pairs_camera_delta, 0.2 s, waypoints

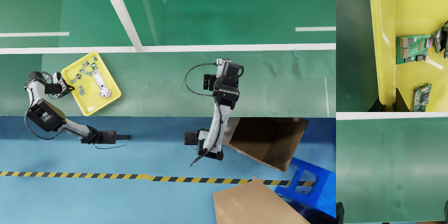R 230 -150 968, 8 -37 93, 100 2 -7, 98. L -569 -137 1264, 43 -9 90, 74 -54 -41, 6. Camera 1258, -6 -12 -99

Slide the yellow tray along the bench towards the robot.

L: position x=+93 y=-40 z=-6 rotation rx=+3.2 ry=+4.0 rz=+20.2 grip=-6
